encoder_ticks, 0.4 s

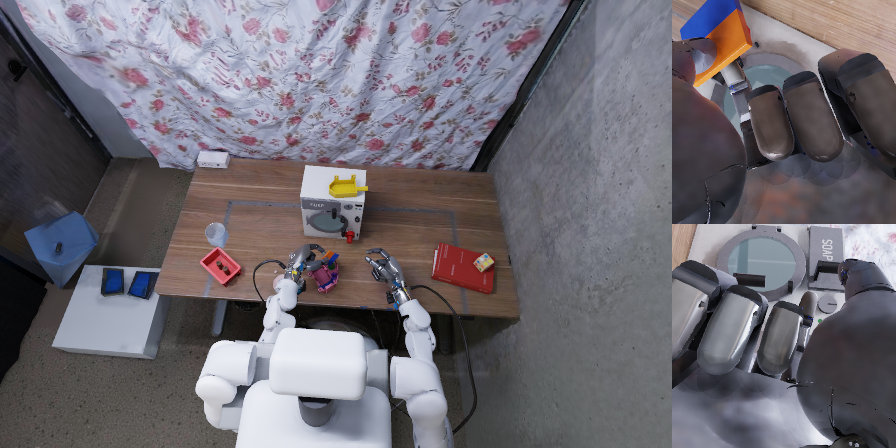R joints -88 -15 5 -121 28 -5 20, 450 -122 216, 22 96 17, -84 10 52, 27, tips -62 -143 232, -62 -180 230, -25 -141 141, -5 -144 132, 11 -151 128. L joints 79 11 21 -137 46 37 -13, 461 27 166, 24 -75 -62, 81 50 -30, 3, tips -63 157 211, -65 172 215, -35 149 125, -21 153 116, -2 162 108. Camera -126 -21 1383, 52 2 -86, 7 -100 2
1051,1873,2101,676,2370,1995,2274,27,-62,-143,232,-62,-180,230,-25,-141,141,-5,-144,132,11,-151,128,2951,2167,2292,493,2569,2468,1897,3,-63,157,211,-65,172,215,-35,149,125,-21,153,116,-2,162,108

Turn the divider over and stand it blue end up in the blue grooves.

1056,1894,2048,661,2330,1994,2234,26,-62,-143,232,-62,-180,230,-25,-141,141,-5,-144,132,11,-151,128,2986,2059,2125,600,2231,2225,1902,0,-63,157,211,-65,172,215,-35,149,125,-21,153,116,-2,162,108
